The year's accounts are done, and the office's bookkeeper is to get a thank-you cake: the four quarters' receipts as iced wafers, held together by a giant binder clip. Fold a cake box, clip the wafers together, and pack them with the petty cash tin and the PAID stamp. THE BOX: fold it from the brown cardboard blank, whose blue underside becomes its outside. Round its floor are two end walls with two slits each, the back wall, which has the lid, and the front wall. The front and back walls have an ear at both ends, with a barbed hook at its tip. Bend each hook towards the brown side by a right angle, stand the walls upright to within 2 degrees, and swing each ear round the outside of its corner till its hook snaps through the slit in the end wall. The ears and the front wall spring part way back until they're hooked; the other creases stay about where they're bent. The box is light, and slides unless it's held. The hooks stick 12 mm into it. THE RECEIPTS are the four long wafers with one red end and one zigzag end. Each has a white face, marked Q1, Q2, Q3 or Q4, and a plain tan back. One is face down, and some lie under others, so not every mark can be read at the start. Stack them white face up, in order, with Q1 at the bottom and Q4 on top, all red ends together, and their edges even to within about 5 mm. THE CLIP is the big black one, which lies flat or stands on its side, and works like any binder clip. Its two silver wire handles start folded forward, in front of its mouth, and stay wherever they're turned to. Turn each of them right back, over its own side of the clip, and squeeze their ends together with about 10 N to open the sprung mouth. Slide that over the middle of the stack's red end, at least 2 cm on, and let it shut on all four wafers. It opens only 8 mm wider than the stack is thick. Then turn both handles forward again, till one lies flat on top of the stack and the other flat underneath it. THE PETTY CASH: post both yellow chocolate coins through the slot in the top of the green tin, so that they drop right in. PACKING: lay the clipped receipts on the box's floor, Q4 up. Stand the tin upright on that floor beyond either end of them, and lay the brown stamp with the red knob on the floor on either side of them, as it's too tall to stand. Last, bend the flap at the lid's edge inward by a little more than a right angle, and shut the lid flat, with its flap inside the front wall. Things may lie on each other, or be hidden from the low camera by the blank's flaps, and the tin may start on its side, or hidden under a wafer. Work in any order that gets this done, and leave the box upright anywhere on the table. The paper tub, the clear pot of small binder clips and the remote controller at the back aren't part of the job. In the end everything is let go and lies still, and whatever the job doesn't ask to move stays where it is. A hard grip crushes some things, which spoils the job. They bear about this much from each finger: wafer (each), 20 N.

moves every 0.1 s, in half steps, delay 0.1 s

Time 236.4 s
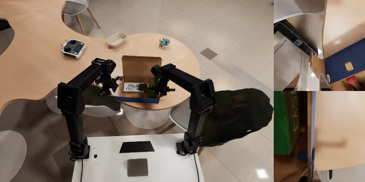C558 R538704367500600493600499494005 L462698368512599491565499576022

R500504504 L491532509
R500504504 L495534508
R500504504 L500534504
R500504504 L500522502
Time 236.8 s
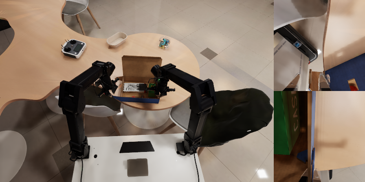C558 R538704367500600493600499494005 L461705369512599491564500576022

R500504504 L500508502
R500504504 L500500502502500500493
R500504504 L500500500500500500493
R500504504 L500498500500500500488
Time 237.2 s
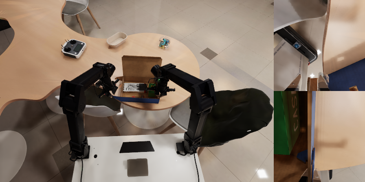C558 R538704367500600493600499494005 L461706370512599491565499576016

R500504504 L500498498500502500490
R500504504 L500498498500500500493
R500504504
R500504504
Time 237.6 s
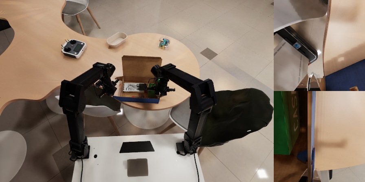C558 R538704367500600493600499494005 L461706370511599491565499576003

R500504504
R500504504
R500504504 L502500500500516498500
R500504504 L502498500500532498500
R500504504 L504498500500540500500
R500504502 L504500500500542500500
